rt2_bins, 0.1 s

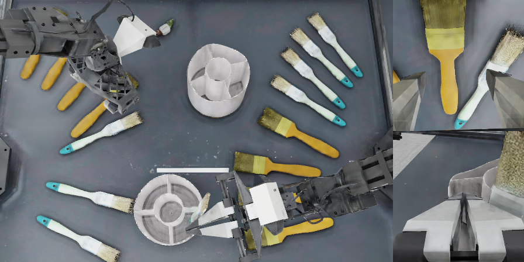R -119 1 112, -26 96 -13, 97 26 0, 0. L 145 179 55, -11 9 -99, -68 -73 2, 57. Camera -148 -4 822, 28 0 -96, -1 -100 0

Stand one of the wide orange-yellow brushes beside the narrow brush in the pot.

0 128 128 128 128 128 128 255 129 127 126 128 128 129 17
